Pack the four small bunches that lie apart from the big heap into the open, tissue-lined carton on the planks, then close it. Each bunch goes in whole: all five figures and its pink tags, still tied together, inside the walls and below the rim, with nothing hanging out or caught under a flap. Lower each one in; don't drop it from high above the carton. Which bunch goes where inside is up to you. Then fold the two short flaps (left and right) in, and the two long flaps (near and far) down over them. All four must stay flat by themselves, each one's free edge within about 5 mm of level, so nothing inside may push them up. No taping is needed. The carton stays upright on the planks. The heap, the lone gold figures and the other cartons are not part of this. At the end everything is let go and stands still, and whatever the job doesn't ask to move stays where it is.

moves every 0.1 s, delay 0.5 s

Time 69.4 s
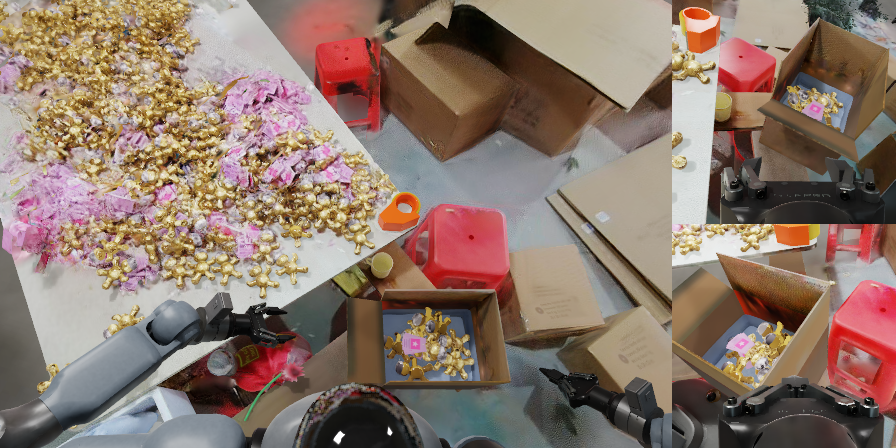C565 R626769275456576549584515553000e615692162 L469767301572568513539476411071e367672228

L427502483497487506500
L427501483497487506500
L426501483497488507500
L426501483498488507500e514480496
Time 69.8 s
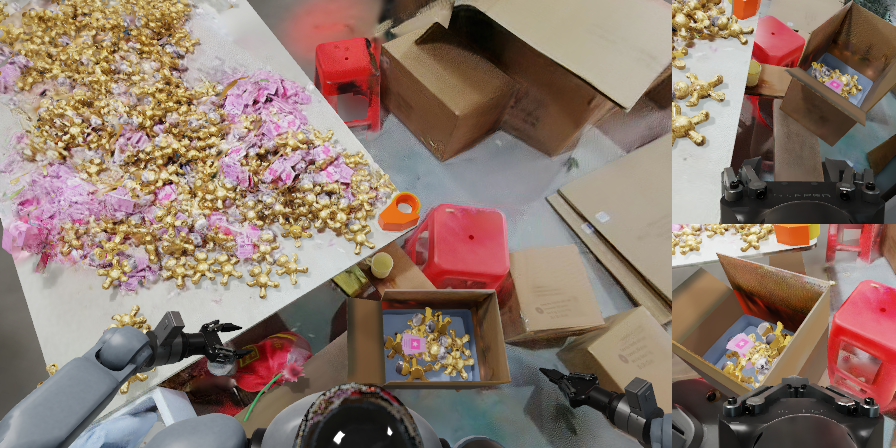C565 R626769275456576549584515553000e615692162 L442767292564574520555474420071e374652212

L426501483498487507500e511483499
L425502481497487507500
L425501483498487507500
L425500483499487508500
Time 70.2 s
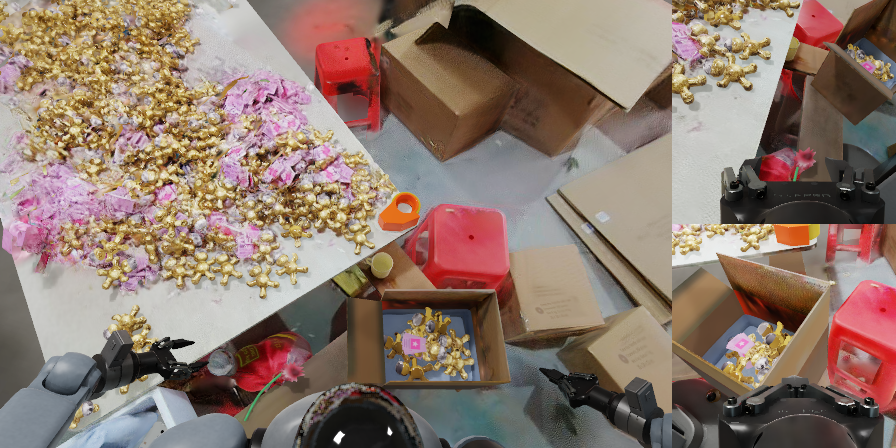C565 R626769275456576549584515553000e615692162 L413767284554580526569476432071e381640204

L425499482499488508500
L425499482499488508500
L424500483499487508500
L427502484499487507500
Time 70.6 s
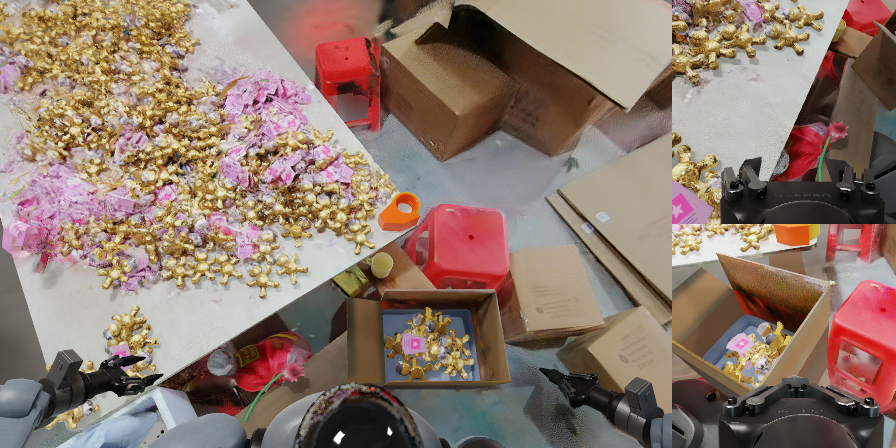C565 R626769275456576549584515553000e615692162 L385768276542585532582481446071e385635202

L430504484499488507500
L440509486498489507500
L448513488498489506500
L464515492499491504500
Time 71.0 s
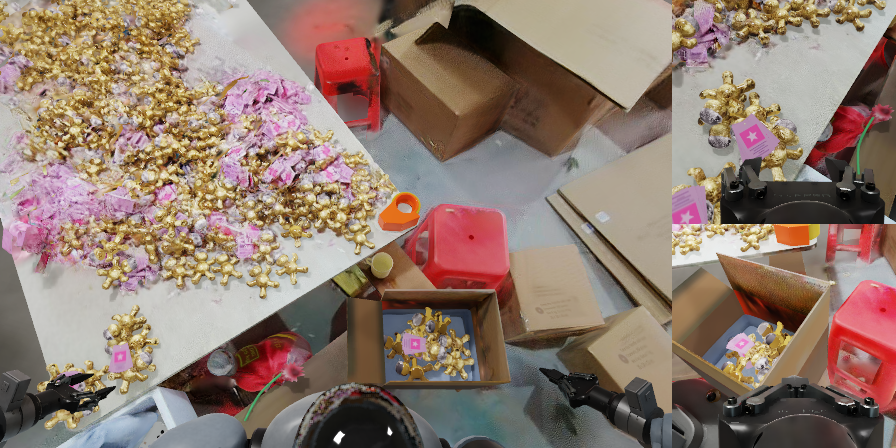C565 R626769275456576549584515553000e615692162 L356768268526590536591489461071e385635202

L473516493499491504500
L485514497499492502500
L495512499500494500500
L498506501500497500500
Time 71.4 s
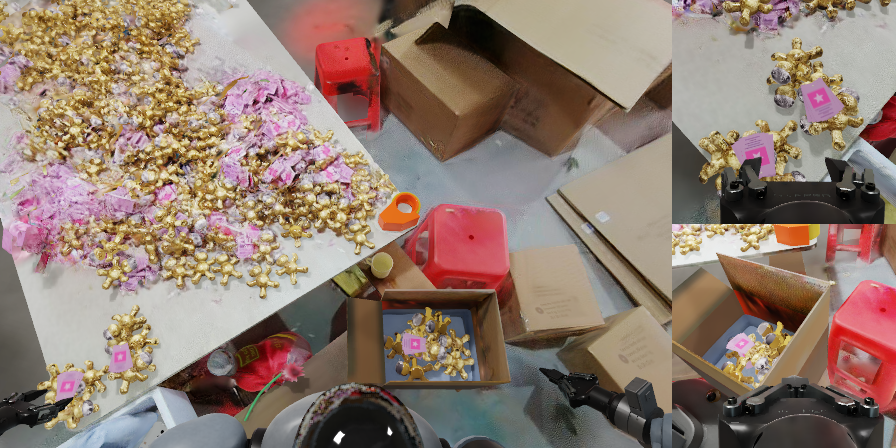C565 R626769275456576549584515553000e615692162 L331770261512592537597496477071e382640203

L499502500e499499504
hold
hold
L500500502
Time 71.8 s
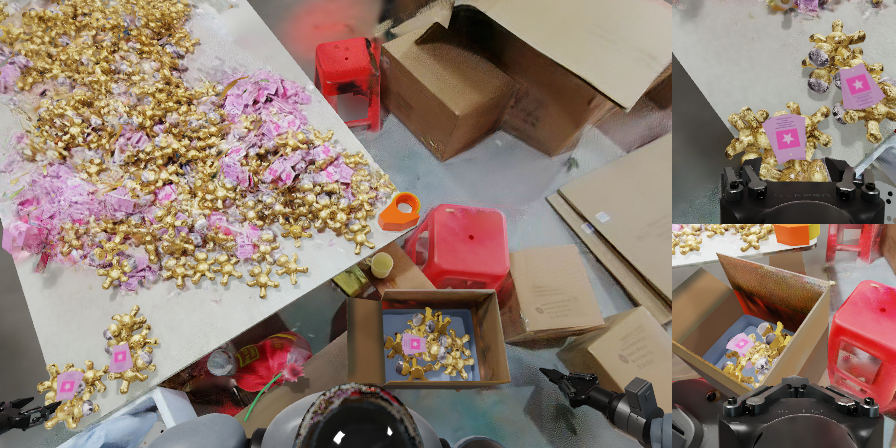C565 R626769275456576549584515553000e615692162 L322776258505593536599500489071e379644205

L500500502
hold
hold
hold
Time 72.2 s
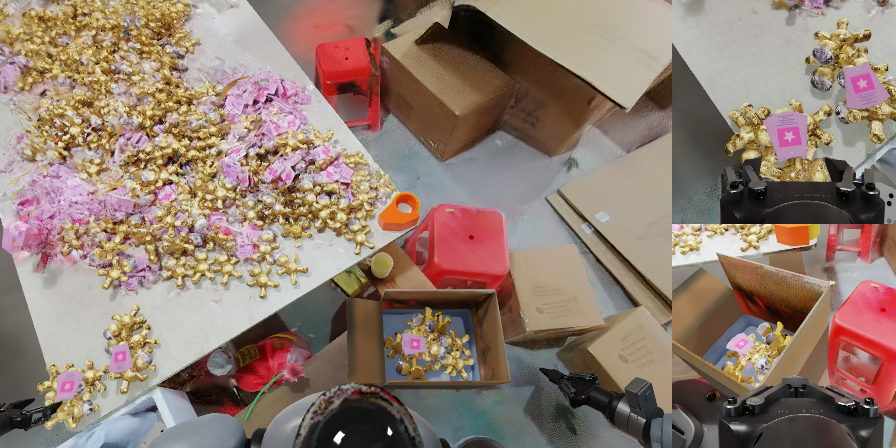C565 R626769275456576549584515553000e615692162 L322777258504593536600499491071e379644206

L501506504501500500488
L502511507501500500488
L503523510500500500491
L502531513
L502531513500498501500
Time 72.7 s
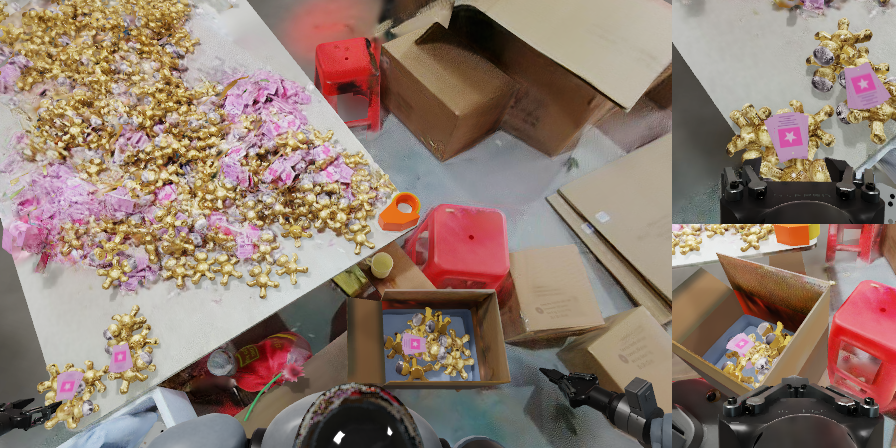C565 R626769275456576549584515553000e615692162 L321777258504593536600500491071e378644206

L499526510500495503500
L499517504500494504500
L504511503501495504500
L503505500500497502500
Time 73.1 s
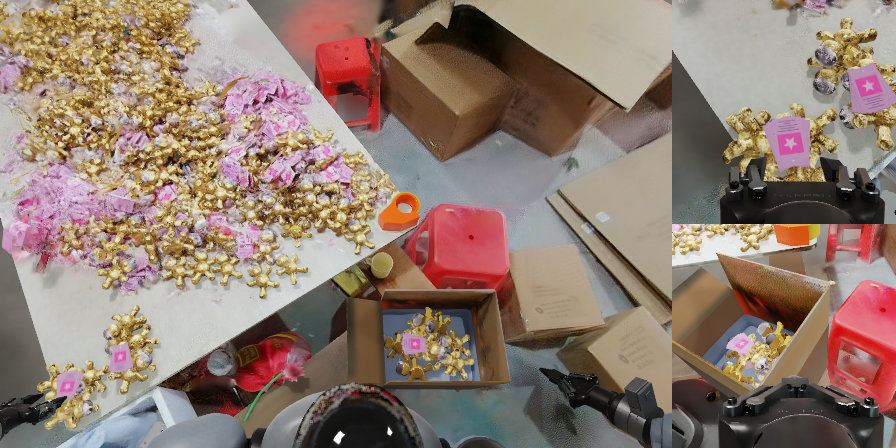C565 R626769275456576549584515553000e615692162 L322784262503593537600500490060e376647208

L503502498
hold
hold
hold
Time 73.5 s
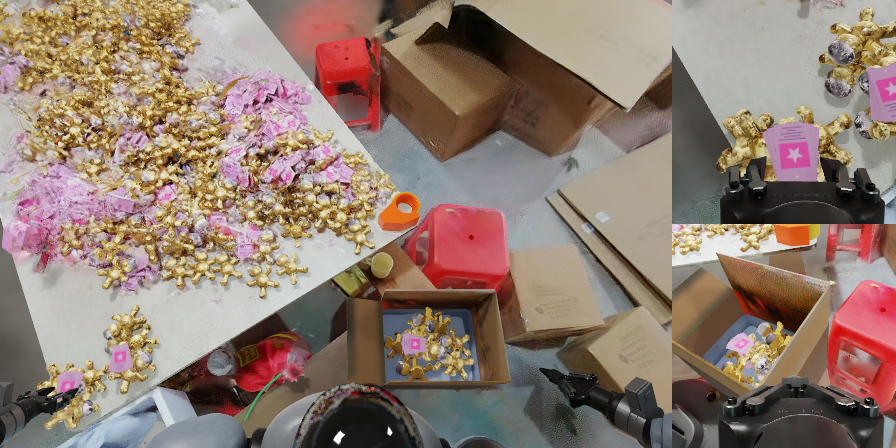C565 R626769275456576549584515553000e615692162 L321793266496593537600505497060e374652211

L500500499500499500460
L499500500500499500460
L500500500500500500460
L500500500500500500460
L500500500500500500460
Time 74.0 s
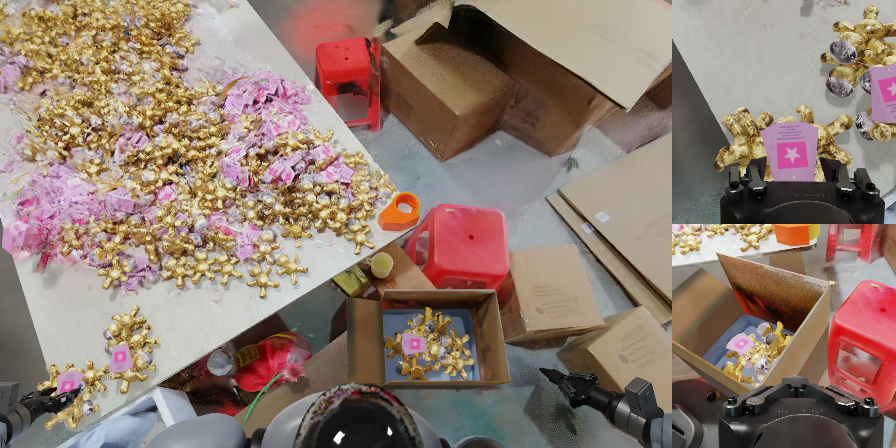C565 R626769275456576549584515553000e615692162 L322794266495593537600506498060e374652210

L500500499
L500500499
L500500500
hold
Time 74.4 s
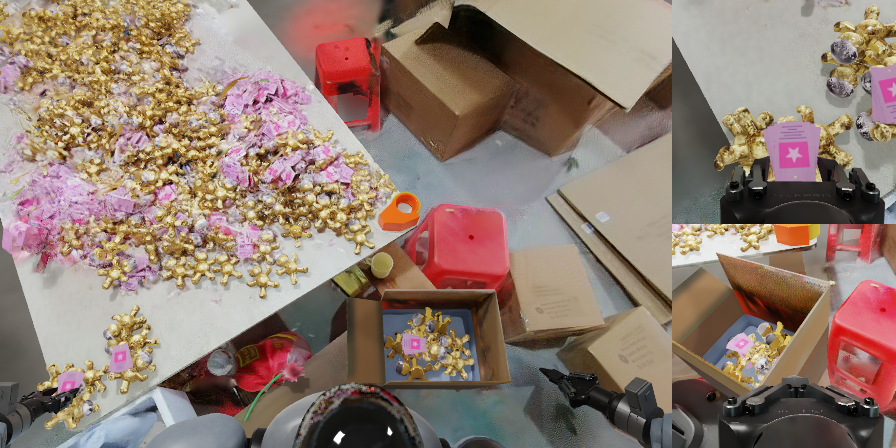C565 R626769275456576549584515553000e615692162 L322794266495593537600506499053e374652210

L500495500501501499490
L500491499501502498490
L497481499502503498490
L497474500502504498490
L496463500503504498490
L497455500503504497490
L496444499504504497490
L496437499505504498490
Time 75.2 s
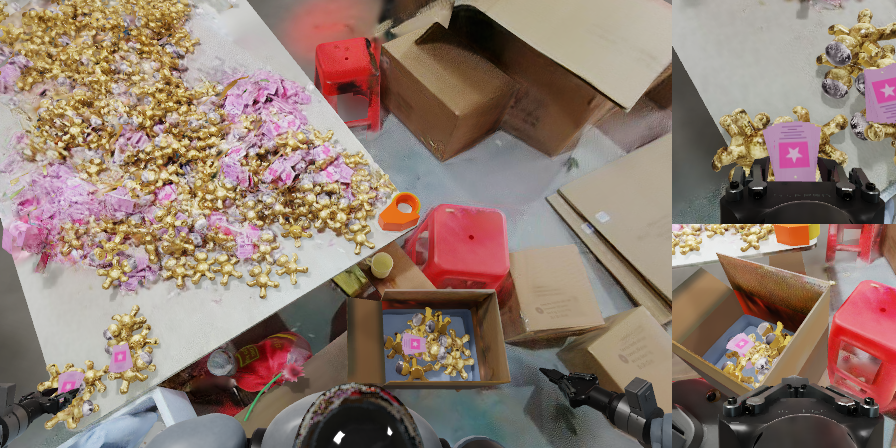C565 R626769275456576549584515553000e615692162 L323791266498592538600503497053e375651209

L497433499505504499490
L499432500505504499490
L507438501505505498490
L513444502505505497490
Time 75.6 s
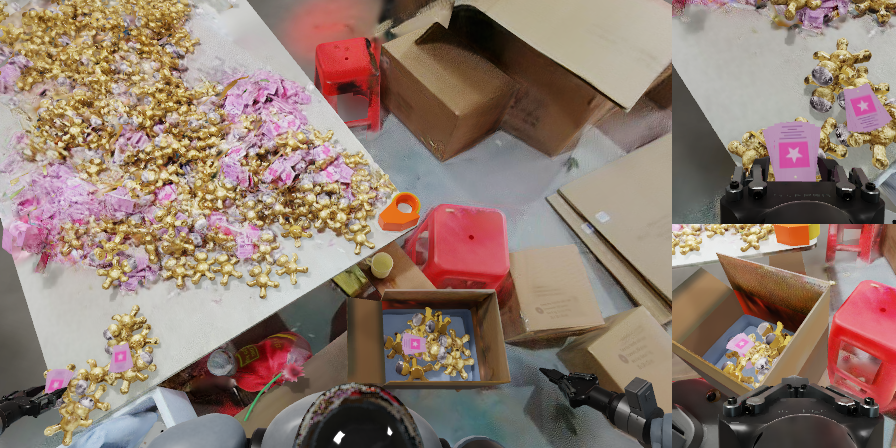C565 R626769275456576549584515553000e615692162 L324776266505591542600498491053e379645205

L525454504505506495490
L534462505505507495490
L547474507504508493490
L555480509504509492490
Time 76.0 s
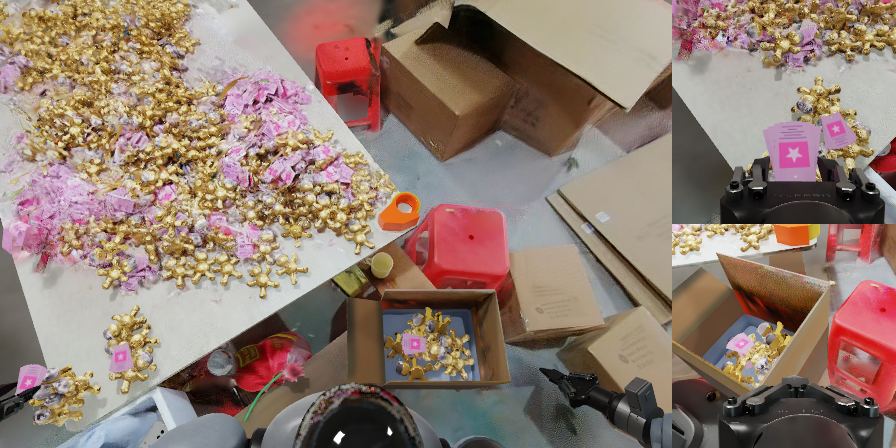C565 R626769275456576549584515553000e615692162 L325749266511587548599496484053e386636199

L565490510504510491490
L571495511504510490490
L576498511504511489490
L576498511504511489490
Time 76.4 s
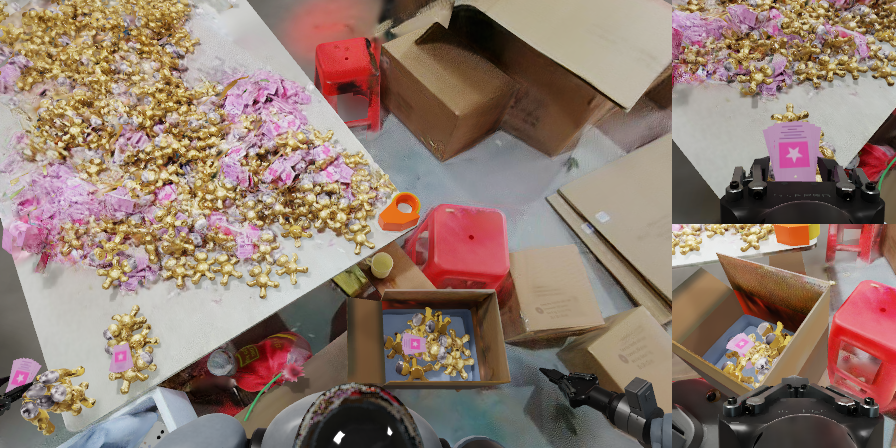C565 R626769275456576549584515553000e615692162 L335732267521582552597491476053e393630194

L576498511504511489490
L577497511504512490490
L576497510504512490490
L575497510503512490490
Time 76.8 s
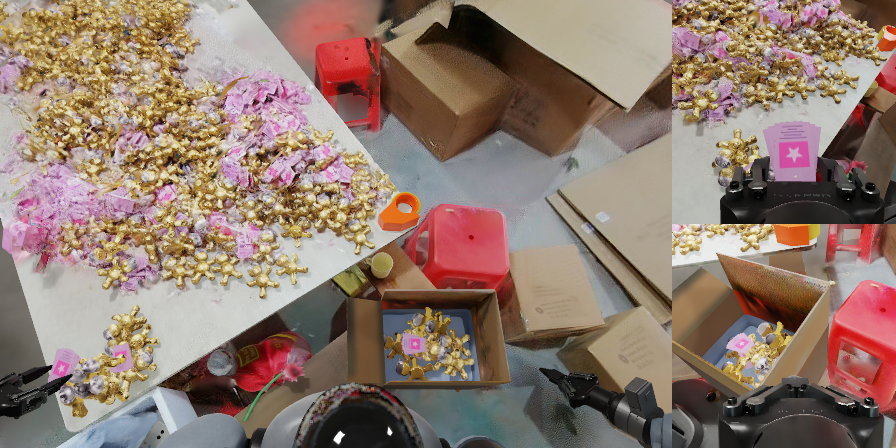C565 R626769275456576549584515553000e615692162 L361728272538576553591480463053e399627190

L576497510503512490490
L576497510504512490490
L576498509504513490490
L576497509503513490490
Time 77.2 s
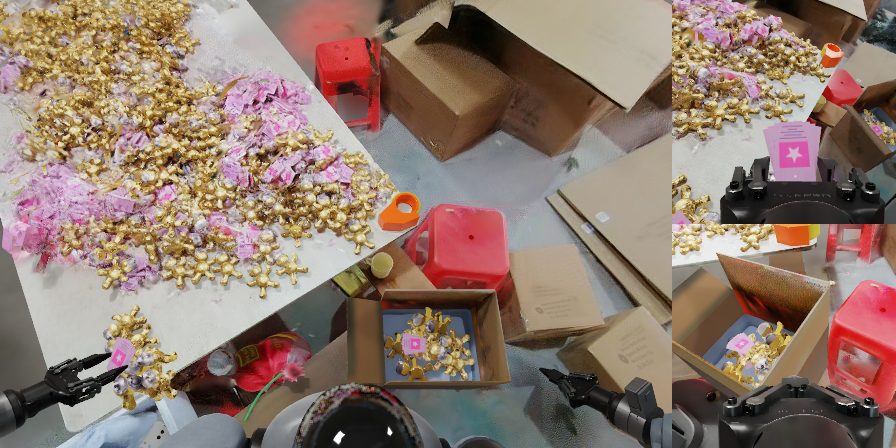C565 R626769275456576549584515553000e615692162 L390727277556566549580471448053e401627188

L576496509503513490490
L575496508503512491490
L575496507503512491490
L576496507503513491490
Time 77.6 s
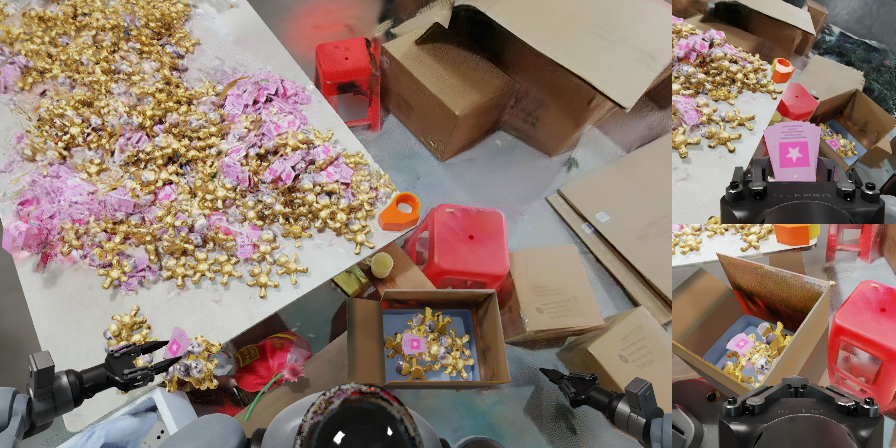C565 R626769275456576549584515553000e615692162 L419726282572555542566464435053e398629188

L575496507503512492490
L574496506503512493490e467536547
L574496505503511493490e468544555
L574496505503511493490
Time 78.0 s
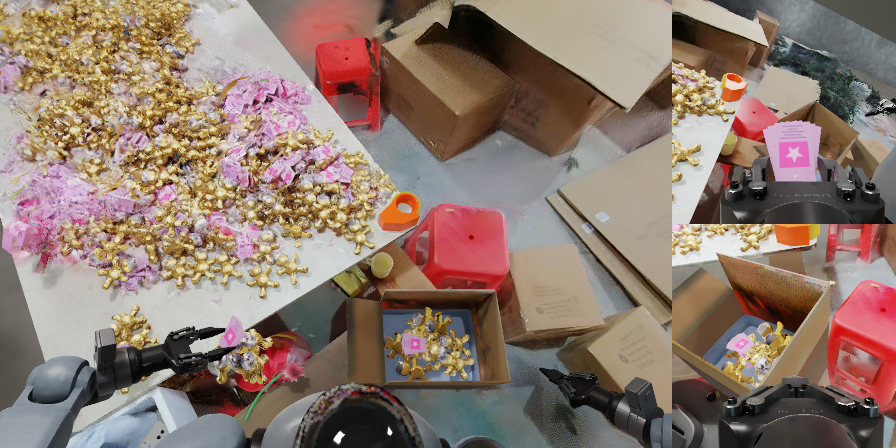C565 R626769275456576549584515553000e615692162 L449726287584544531550460423053e389636195

L573495503503511494490
L572495503503510495490
L572495502504509495490
L572495502504508495490
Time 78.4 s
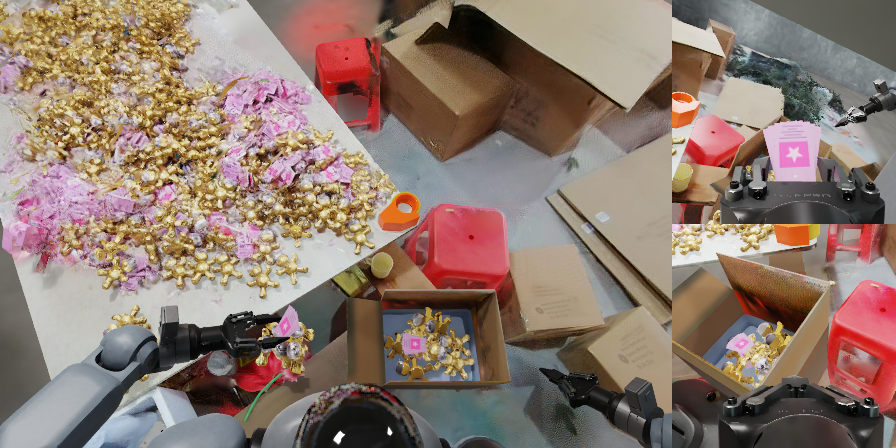C565 R626769275456576549584515553000e615692162 L478725293592534519533459415053e375651211

L571495502504507497490
L570495502504507498490
L570496501504507498490e555570562
L570498501503506499490e563558558
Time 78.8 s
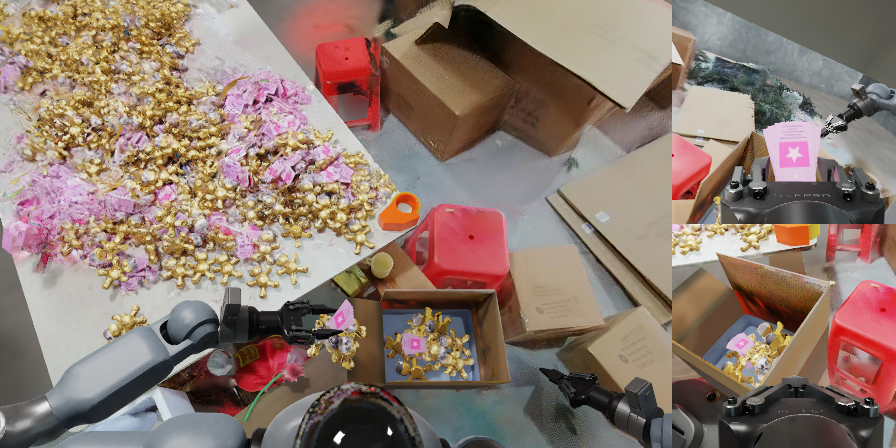C565 R626769275456576549584515553000e615692162 L508725296596527507517461410053e367680237

L568497501503505499490
L565498501504505500490
L557500502504504501490
L549500503504503502490e548495539
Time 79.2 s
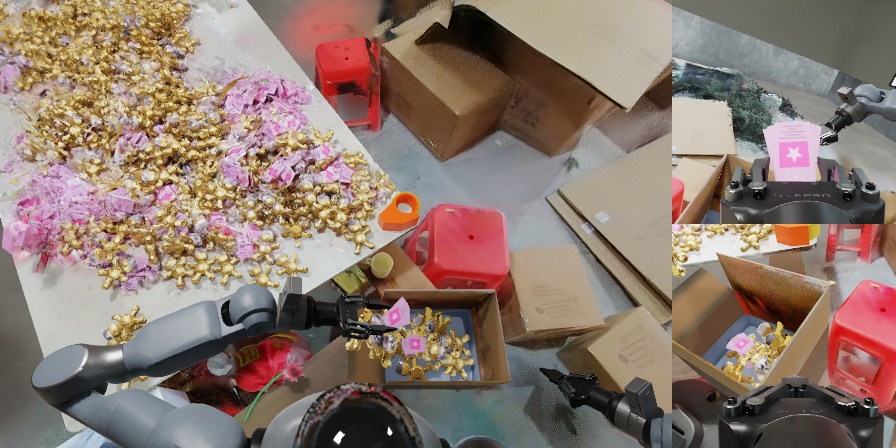C565 R626769275456576549584515553000e615692162 L537723297597523498506465406053e379710266

L539501503504502502490e536483535
L531500503505502503490
L520501502504503503490
L514500501504503503490
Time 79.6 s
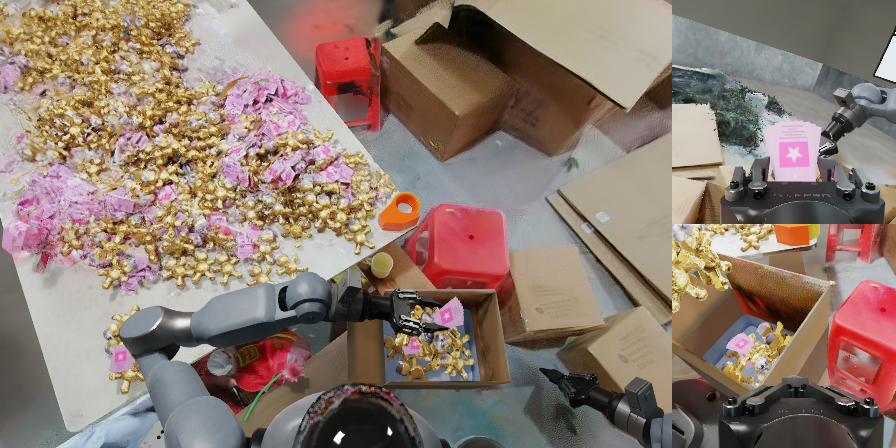C565 R626769275456576549584515553000e615692162 L564722297597523491498470405053e403726287

L506501503503501502490e505479514
L503500502e500482510
L500501503
hold
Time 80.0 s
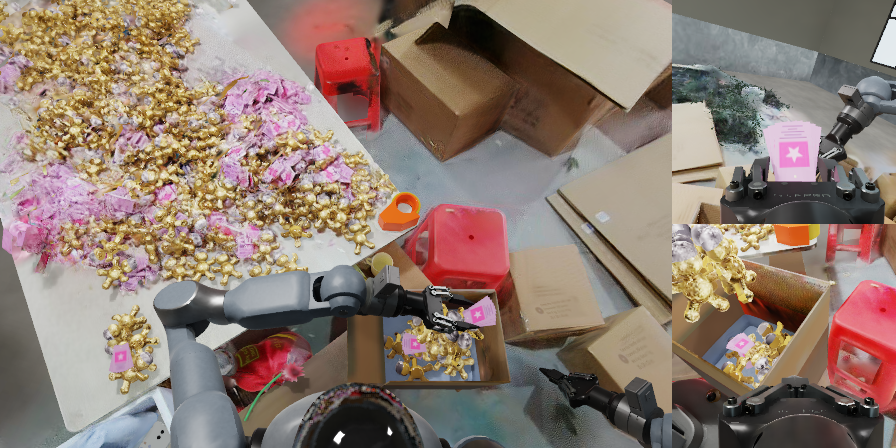C565 R626769275456576549584515553000e615692162 L579722297596527488495475403053e418723300

hold
hold
hold
hold
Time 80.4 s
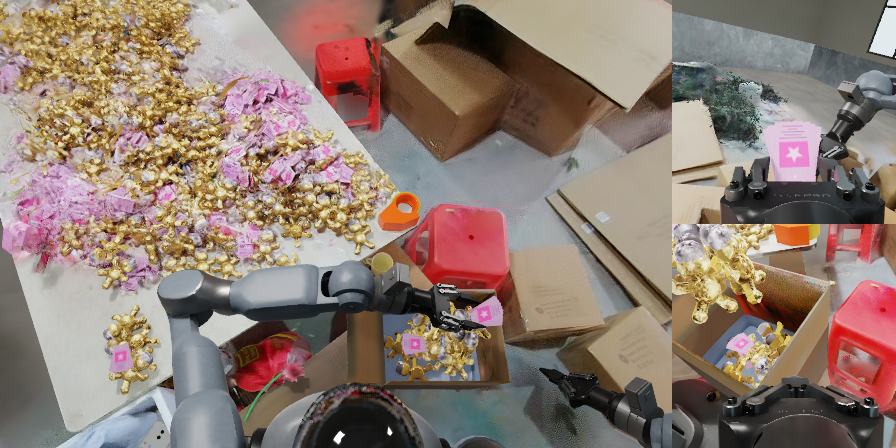C565 R626769275456576549584515553000e615692162 L582722298595530487494478403053e421718305

hold
hold
hold
hold
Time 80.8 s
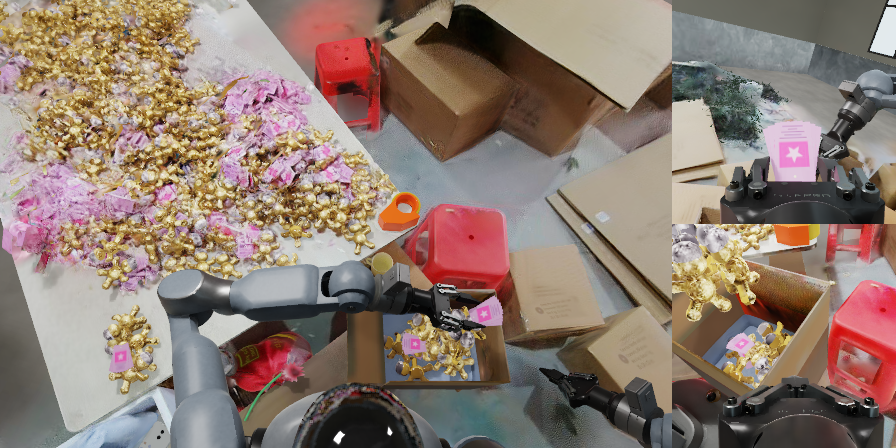C565 R626769275456576549584515553000e615692162 L582723298595530487494478403053e421718305

hold
L499508500501501502490
L499516501502502505490
L500535501503503507490e502484509
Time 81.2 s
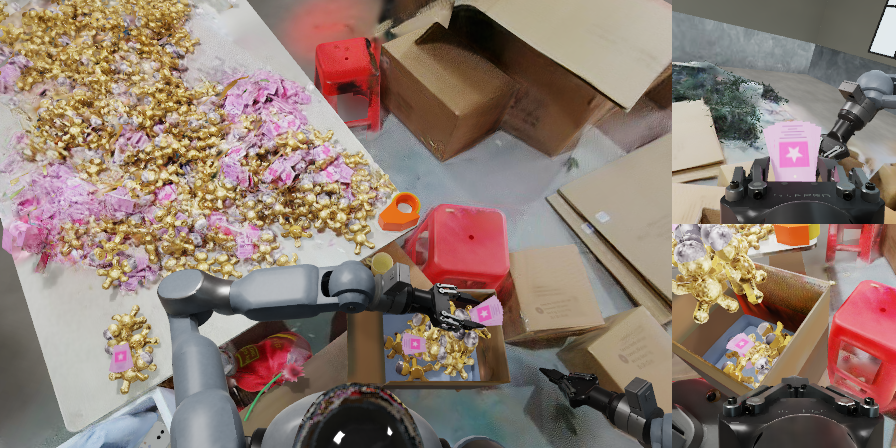C565 R626769275456576549584515553000e615692162 L582722298595530487494478403053e421718305

L500548501503502508490e504485508
L499565501503502510490
L500570501503502509490
L499575501502501510490
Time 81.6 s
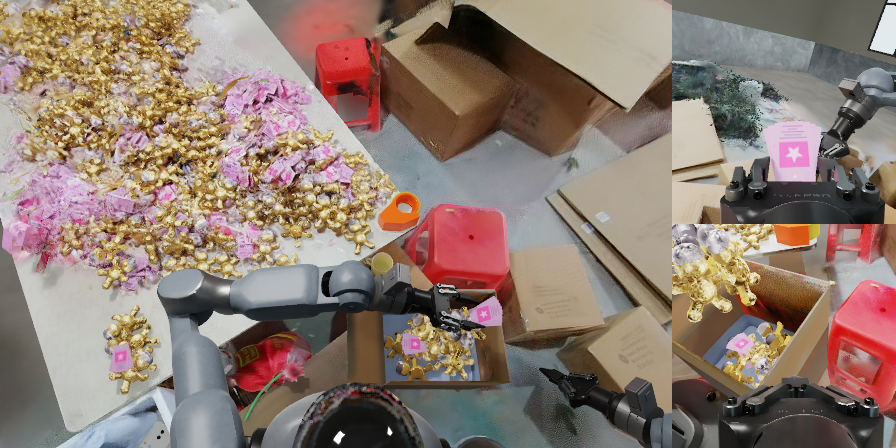C565 R626769275456576549584515553000e615692162 L581724298594532487494478403053e421717305

L498576500501501510490
L496572500502502509490
L493571501503501510490
L481561502503502510490
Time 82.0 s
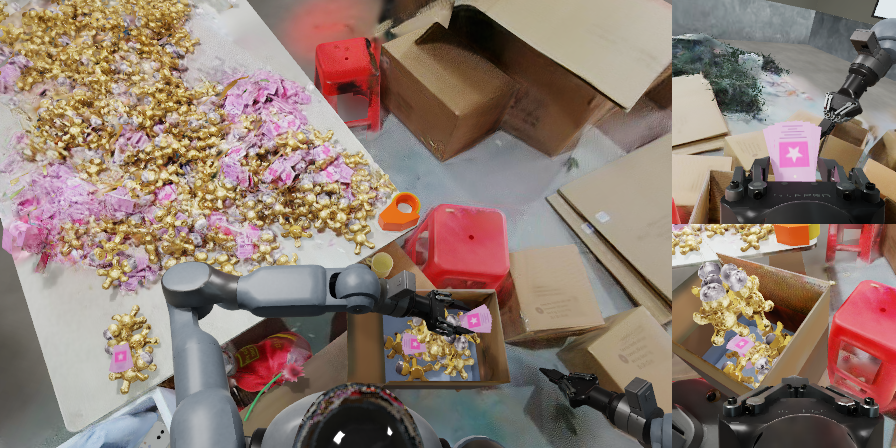C565 R626769275456576549584515553000e615692162 L582745298589543485493482402053e423714308

L470553501502503509490
L457546504502502509490
L450542503502502510490
L453542501502503510490
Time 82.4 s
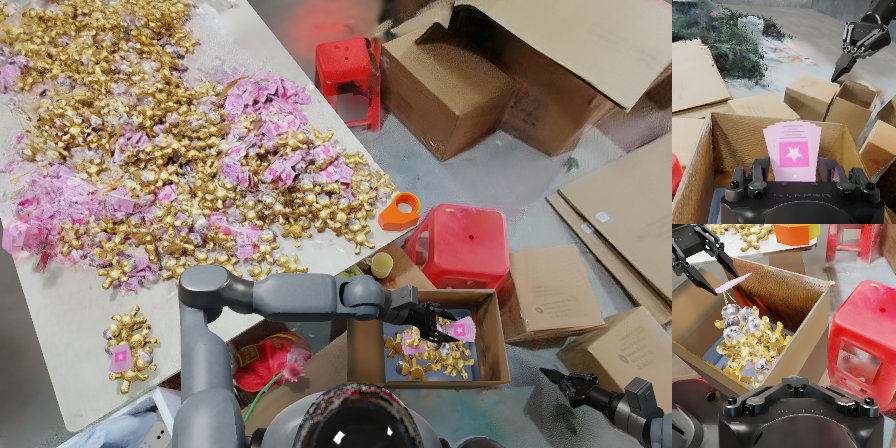C565 R626769275456576549584515553000e615692162 L580774298582555485493484402053e427718307

L459544500502503509490
L474548501503502509490
L487550503504501509490
L503545501504502507490
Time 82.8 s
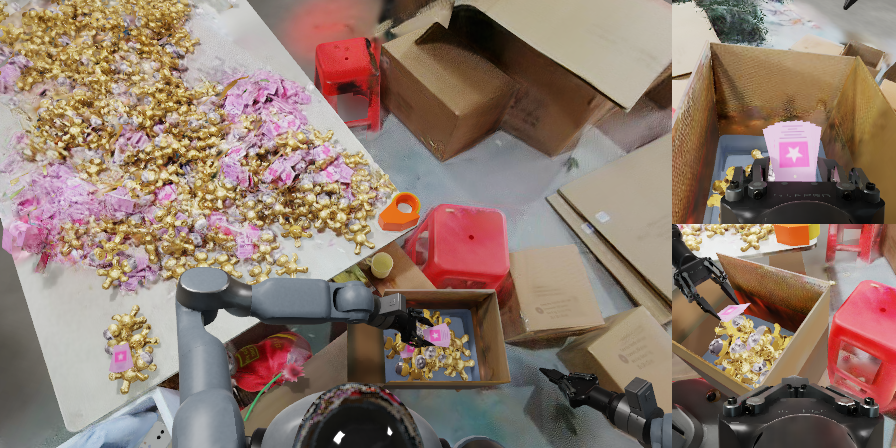C565 R626769275456576549584515553000e615692162 L567795299574565484492486401053e425719306

L510540502503502507490
L509529502503502506490
L505520503503501506490
L500512503502500504490
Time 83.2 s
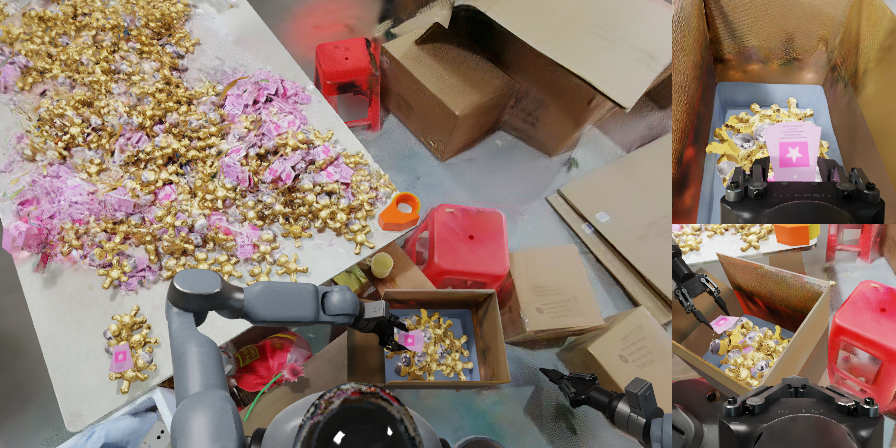C565 R626769275456576549584515553000e615692162 L554812298565574484489488401053e423718305

L500505499e506497503
L498503500e503496503
L498502500
hold
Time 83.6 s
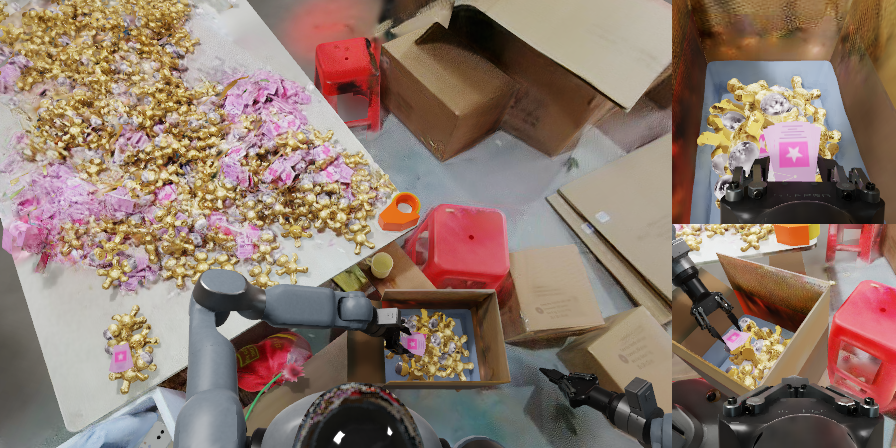C565 R626769275456576549584515553000e615692162 L558824298558580485487491401053e433723307

hold
hold
L499501500500501501520
L499501500500500501520
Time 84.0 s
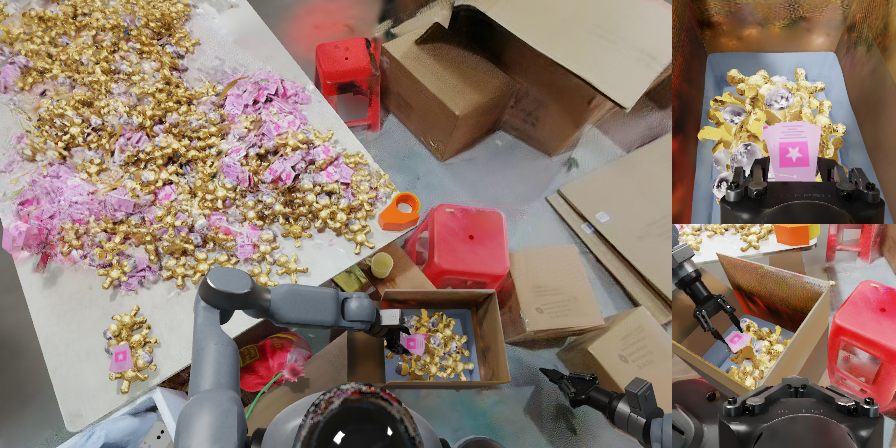C565 R626769275456576549584515553000e615692162 L558826298556581486487492401053e435722308

L500500500500500500517
L500500500500500500506
hold
hold
hold
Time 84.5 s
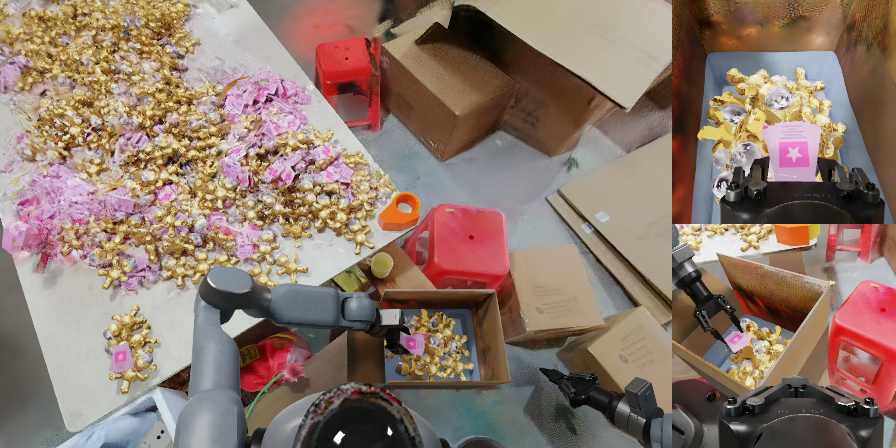C565 R626769275456576549584515553000e615692162 L558827298556582486487492401059e435722308

L497497500499498499500
L496493500498496497500
L492483502497494495500
L490474502497493494500
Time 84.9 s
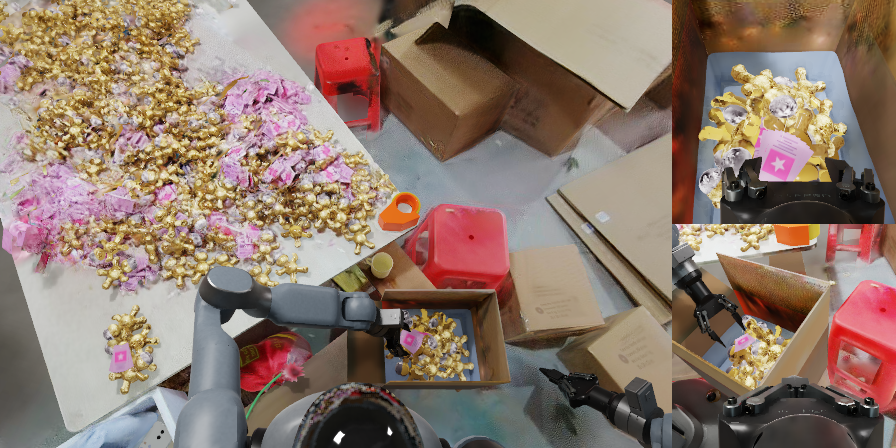C565 R626769275456576549584515553000e615692162 L558826299556582486487492401071e435722308

L485463504497492493500
L482455503497491493500e458482492
L475449507497490493500e452477489
L471445507497491494500
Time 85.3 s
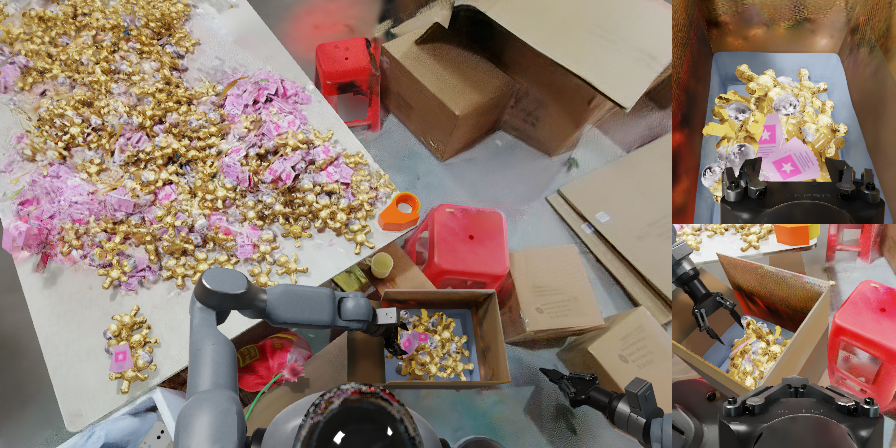C565 R626769275456576549584515553000e615692162 L556825299558580487490491401071e431721307

L464448510497490495500
L461450511498489495500
L453456513498488496500
L450457514499488496500
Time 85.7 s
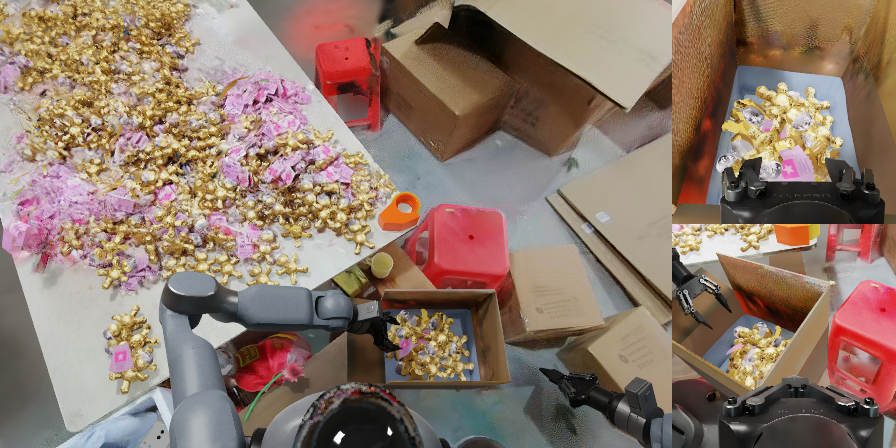C565 R626769275456576549584515553000e615692162 L548811302566574492503487401071e415717302

L446460516499487497500
L444462516499487498500
L442466514499486499500
L441469511499486499500e467474431
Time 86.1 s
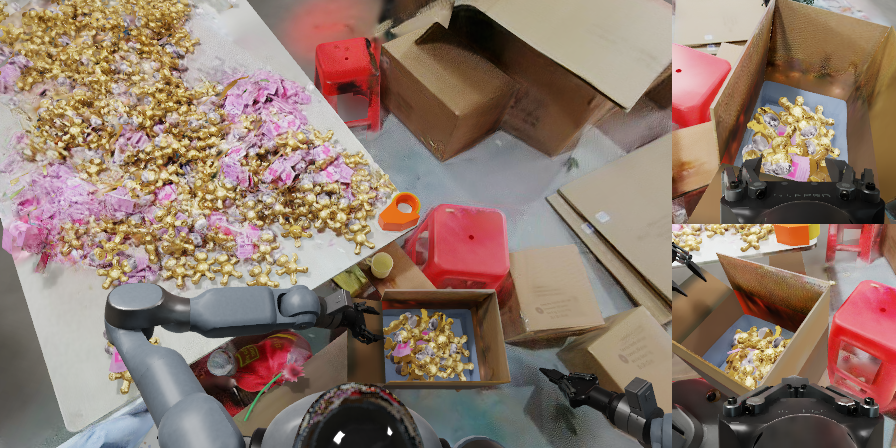C565 R626769275456576549584515553000e615692162 L532792306571570500518482403071e394706291

L438476503498486500500e473474426
L436482498498486501500
L435490491497486503500
L434493488497485503500
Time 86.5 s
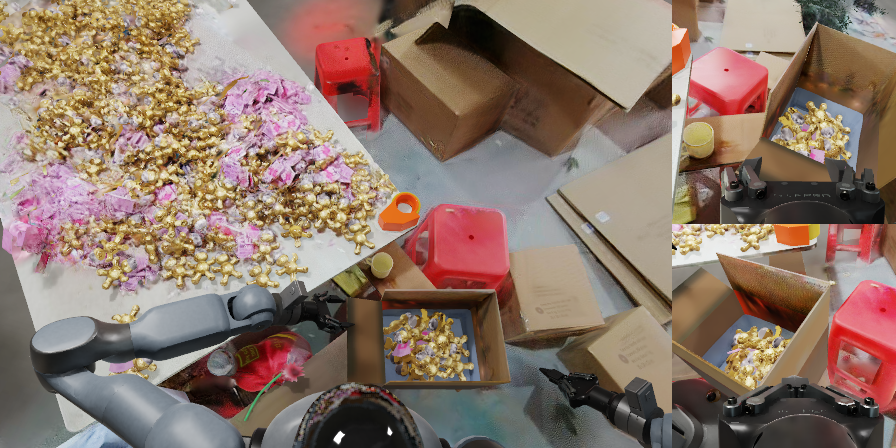C565 R626769275456576549584515553000e615692162 L508777313572568513536480409071e376693269

L433497485496485503500
L432500483496485504500
L431501483496485505500e516458445
L431500482496485505500e521456453
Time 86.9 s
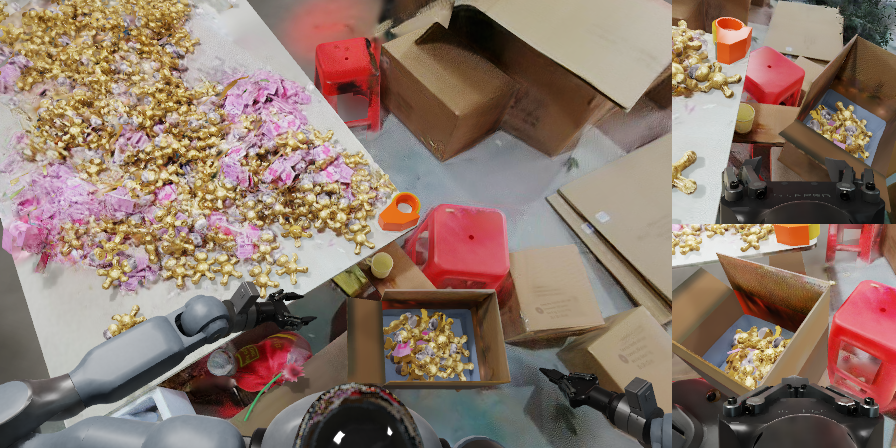C565 R626769275456576549584515553000e615692162 L481769313567569526554478419071e367682239

L429501483496485506500
L427501484497484506500
L428501484497485506500
L428501483496485506500e521472479
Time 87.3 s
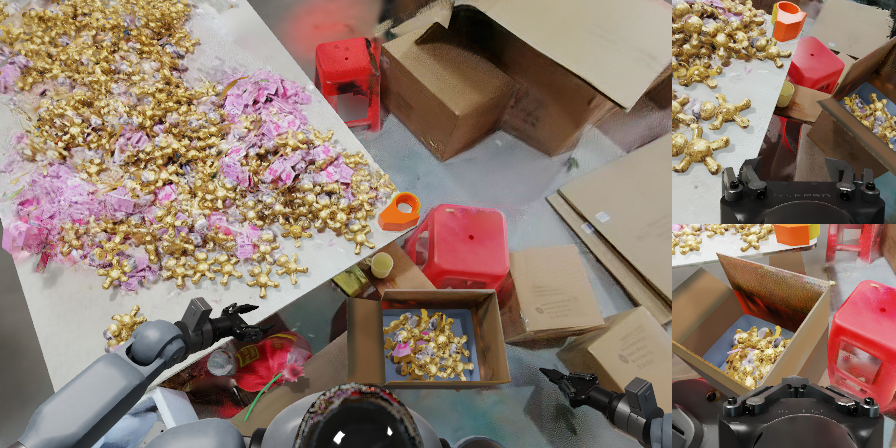C565 R626769275456576549584515553000e615692162 L453768307557574536572477434071e370669211

L427501484496484507500e519474486
L425501484497485507500
L426500485497485507500
L425501483497485507500
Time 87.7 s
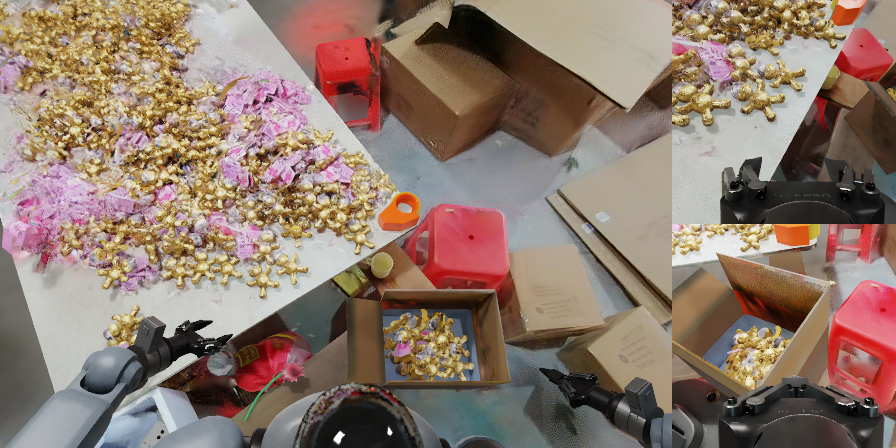C565 R626769275456576549584515553000e615692162 L425767299542580543585480452071e379654195

L428503483497485507500
L429506483497485506500
L440511486497487505500e497497507
L448515487497487505500e494499510
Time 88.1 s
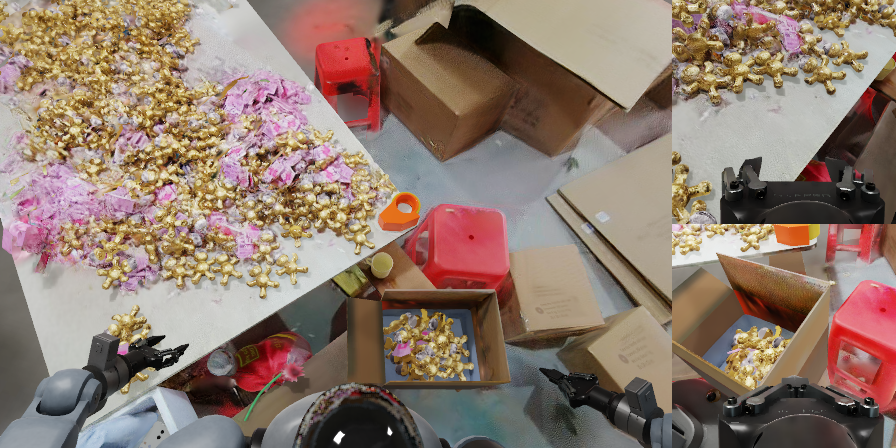C565 R626769275456576549584515553000e615692162 L396767292526585546595486472071e387646188

L465517490497489504500
L474517493498490503500
L487515497499492501500
L494512498499493501500
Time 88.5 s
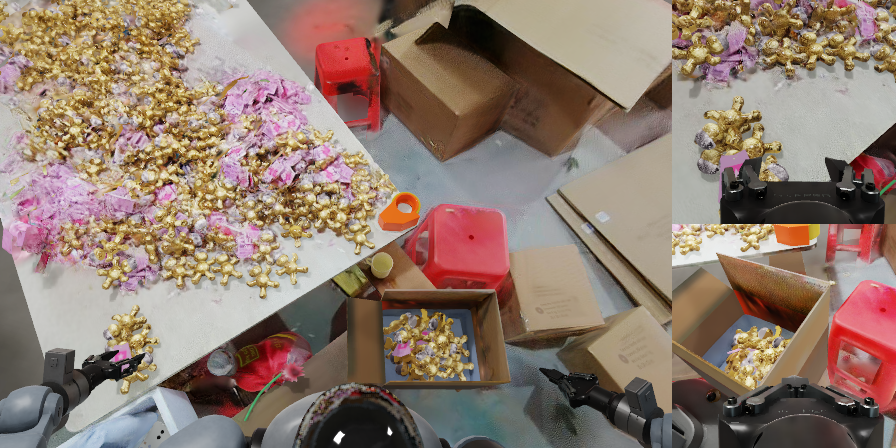C565 R626769275456576549584515553000e615692162 L369769285509588546599494492071e389644186

L499507499499496500500
L503503500
hold
hold
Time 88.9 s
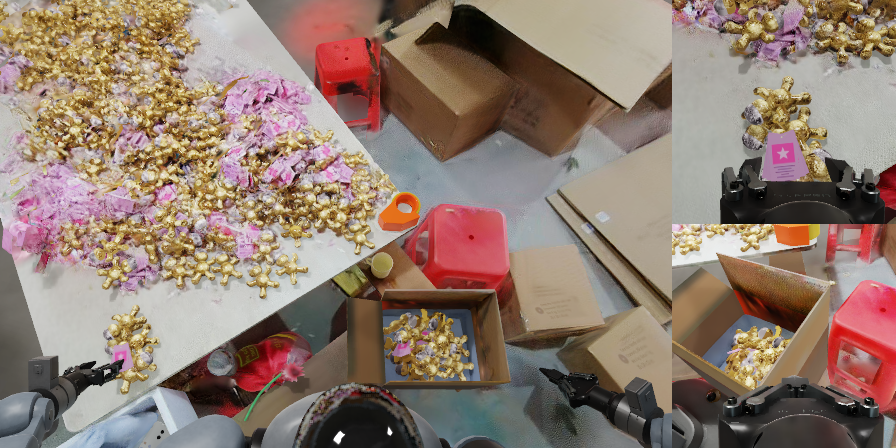C565 R626769275456576549584515553000e615692162 L355775281498590544600499508071e387645189

hold
L500506504500500500489
L499511508500500500489
L496522515500500500491
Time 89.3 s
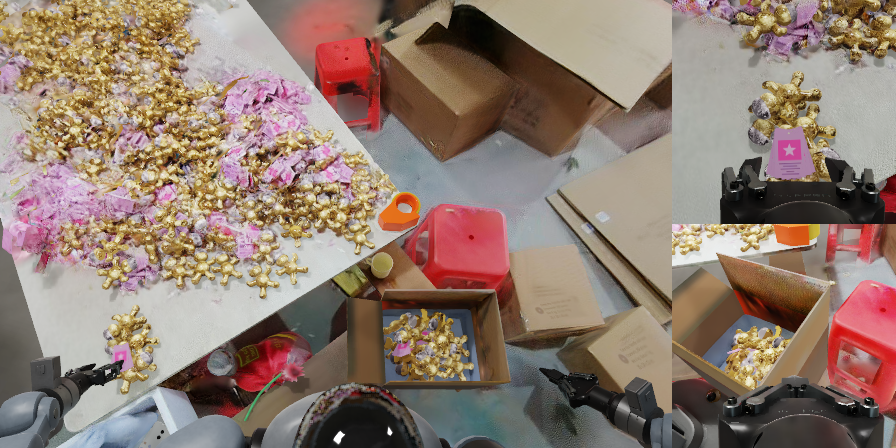C565 R626769275456576549584515553000e615692162 L354778281495590543599499513071e385646189

L492530519
L494530518501500498500
L494525514501500497500
L495516508500500496500
L497509505500500495500
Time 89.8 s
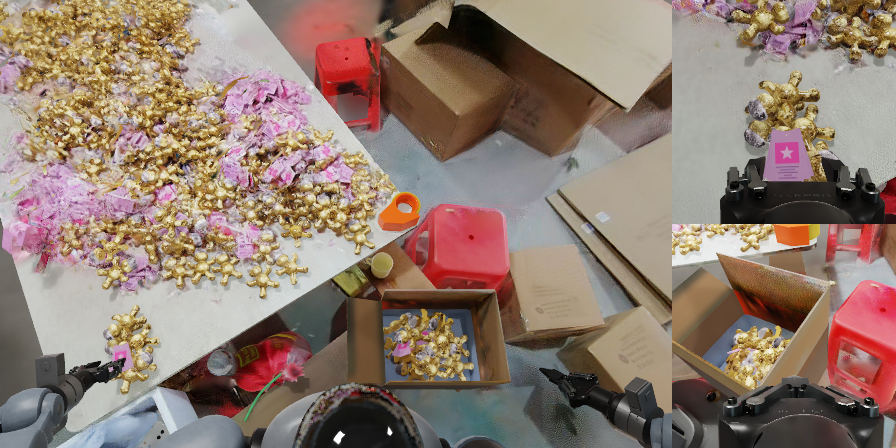C565 R626769275456576549584515553000e615692162 L355781283496590542599498512062e383649192

L496504501
L496502500
hold
hold
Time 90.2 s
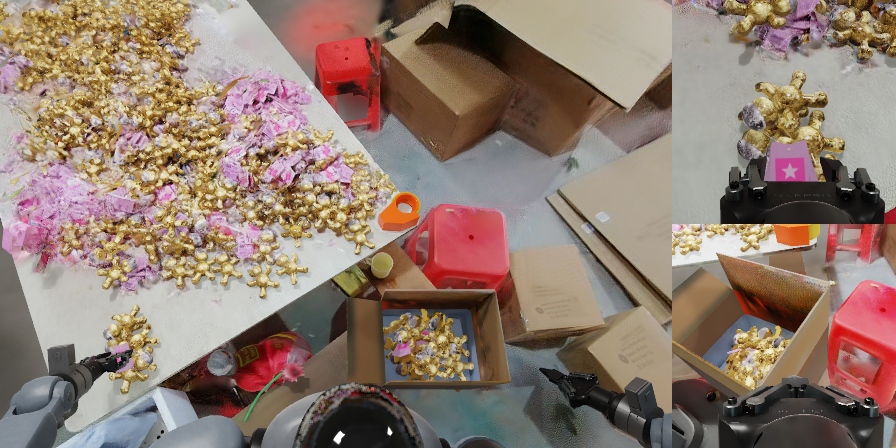C565 R626769275456576549584515553000e615692162 L354792290500590543599494512060e376656200

hold
L499499501501500500460
L500499501501500500460
L500500499500500500460
